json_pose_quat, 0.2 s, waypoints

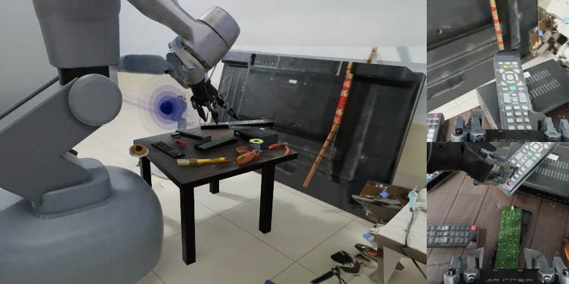R 418 -38 104, 43 17 -89, 36 -93 0, 53. L 572 18 86, 64 -31 -70, -44 -90 0, 57. Camera -199 -1060 448, 49 80 -34, 85 -52 0
{"right": {"position": [0.418, -0.038, 0.104], "rotation": [0.044, -0.955, -0.176, -0.233], "gripper": 0.053}, "left": {"position": [0.572, 0.018, 0.086], "rotation": [0.086, 0.899, -0.209, 0.375], "gripper": 0.057}}

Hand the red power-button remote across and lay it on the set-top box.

{"right": {"position": [0.420, -0.031, 0.123], "rotation": [0.057, -0.943, -0.220, -0.244]}, "left": {"position": [0.547, 0.032, 0.090], "rotation": [0.102, 0.891, -0.244, 0.368]}}
